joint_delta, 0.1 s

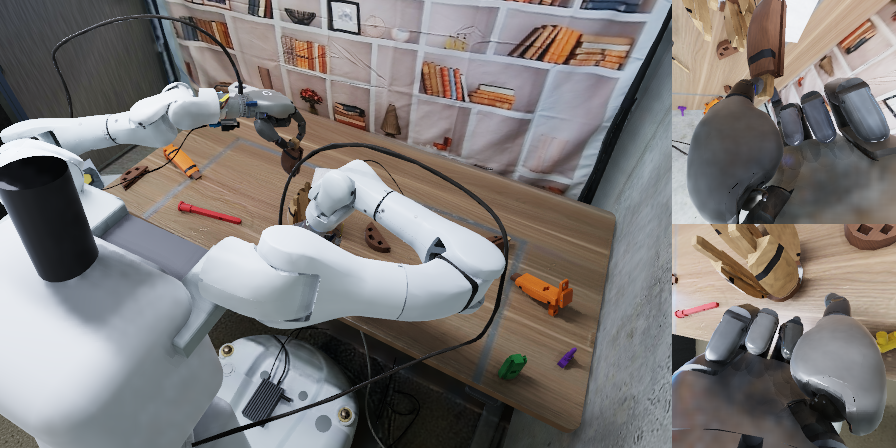R joints 6 -58 -76 -136 -100 68 4, 396 -82 104, 80 2 -60, 38 -79 48, 46, tips -65 -136 233, -63 -194 232, -28 -136 138, -7 -141 132, 7 -152 120. L joints 21 67 40 -147 24 34 -30, 498 50 315, 19 -22 -96, 97 -11 22, 8, tips -58 158 216, -60 178 218, -32 148 126, -15 158 120, 5 162 111. Camera -231 -439 965, 60 31 -73, 46 -89 0

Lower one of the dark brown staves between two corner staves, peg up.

R517498479500508487506503t500500500i500500500 L530452481450497614483492t500500500i500499500m500500500
